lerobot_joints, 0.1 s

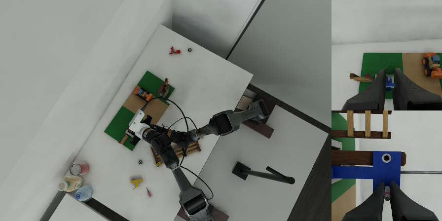R joints 52 137 -80 46 -62 -117, 466 64 104, 98 20 1, -1 1 100, 7. L joints -31 109 -101 25 47 -40, 487 87 229, 71 -4 -70, -5 -100 1, 12. Camera 291 131 1440, 8 -14 -99, -86 -50 0
{"right_j1.pos": 51.7, "right_j2.pos": 137.0, "right_j3.pos": -80.5, "right_j4.pos": 45.7, "right_j5.pos": -61.7, "right_j6.pos": -116.8, "right_grip.pos": 8, "left_j1.pos": -31.4, "left_j2.pos": 109.4, "left_j3.pos": -101.3, "left_j4.pos": 25.0, "left_j5.pos": 46.9, "left_j6.pos": -40.2, "left_grip.pos": 14}

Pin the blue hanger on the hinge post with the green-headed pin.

{"right_j1.pos": 51.7, "right_j2.pos": 137.0, "right_j3.pos": -80.5, "right_j4.pos": 45.7, "right_j5.pos": -61.7, "right_j6.pos": -116.8, "right_grip.pos": 0, "left_j1.pos": -31.3, "left_j2.pos": 109.2, "left_j3.pos": -98.7, "left_j4.pos": 25.9, "left_j5.pos": 44.5, "left_j6.pos": -41.8, "left_grip.pos": 0}
